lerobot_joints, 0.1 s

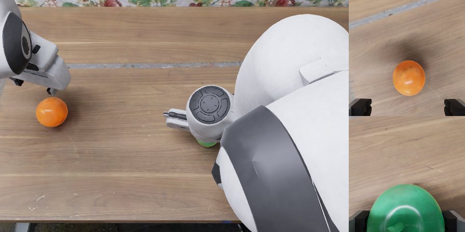R joints 37 29 -24 -135 -51 180 129, 504 -93 52, 34 -9 -93, -26 -97 0, 70. L joints -10 21 17 -121 -9 140 77, 576 320 158, 0 0 -100, -32 -95 0, 76. Camera 84 -1 796, 53 -1 -85, -2 -100 0
{"right_j1.pos": 37.3, "right_j2.pos": 29.1, "right_j3.pos": -24.1, "right_j4.pos": -135.4, "right_j5.pos": -50.9, "right_j6.pos": 180.3, "right_j7.pos": 128.8, "right_grip.pos": 90, "left_j1.pos": -9.9, "left_j2.pos": 20.5, "left_j3.pos": 17.2, "left_j4.pos": -120.9, "left_j5.pos": -9.1, "left_j6.pos": 140.2, "left_j7.pos": 76.5, "left_grip.pos": 97}

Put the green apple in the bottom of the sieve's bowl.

{"right_j1.pos": 35.8, "right_j2.pos": 27.2, "right_j3.pos": -22.7, "right_j4.pos": -136.0, "right_j5.pos": -50.3, "right_j6.pos": 179.2, "right_j7.pos": 127.4, "right_grip.pos": 87, "left_j1.pos": -9.9, "left_j2.pos": 20.5, "left_j3.pos": 17.2, "left_j4.pos": -120.9, "left_j5.pos": -9.1, "left_j6.pos": 140.2, "left_j7.pos": 76.5, "left_grip.pos": 100}
